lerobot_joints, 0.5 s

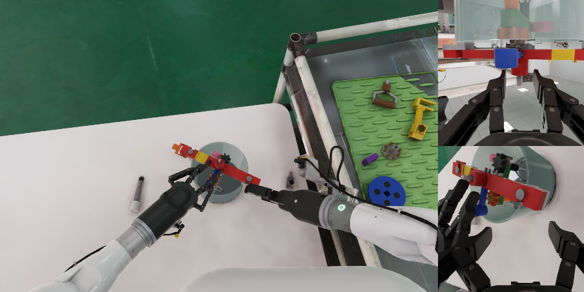R joints 101 -47 -127 77 -3 -14 59, 483 -92 167, 38 58 -72, -10 -75 -66, 70. L joints -59 63 103 -46 -62 45 -94, 547 17 165, 73 -64 -25, 66 75 0, 34. Camera 235 -3 1037, 40 1 -92, 2 -100 0
{"right_j1.pos": 101.1, "right_j2.pos": -46.7, "right_j3.pos": -126.6, "right_j4.pos": 76.5, "right_j5.pos": -2.9, "right_j6.pos": -14.1, "right_j7.pos": 58.9, "right_grip.pos": 72, "left_j1.pos": -59.5, "left_j2.pos": 62.8, "left_j3.pos": 102.6, "left_j4.pos": -45.7, "left_j5.pos": -62.4, "left_j6.pos": 45.0, "left_j7.pos": -93.6, "left_grip.pos": 35}

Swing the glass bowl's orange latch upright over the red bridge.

{"right_j1.pos": 101.1, "right_j2.pos": -46.7, "right_j3.pos": -126.6, "right_j4.pos": 76.5, "right_j5.pos": -2.9, "right_j6.pos": -14.1, "right_j7.pos": 58.9, "right_grip.pos": 72, "left_j1.pos": -58.4, "left_j2.pos": 60.0, "left_j3.pos": 101.9, "left_j4.pos": -49.7, "left_j5.pos": -63.0, "left_j6.pos": 44.8, "left_j7.pos": -91.4, "left_grip.pos": 35}
